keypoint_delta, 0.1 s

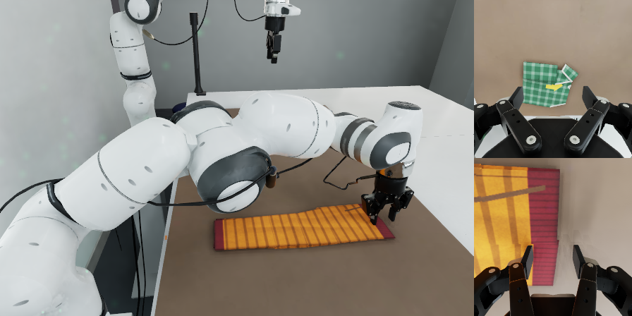R 414 576 664, 9 100 2, 98 -9 17, 54. L 136 253 1225, -4 100 -1, 8 -1 -100, 88. Camera 595, 0 49 87, 100 0 0

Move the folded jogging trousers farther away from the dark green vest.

R503507499544497507463504493 L500500500
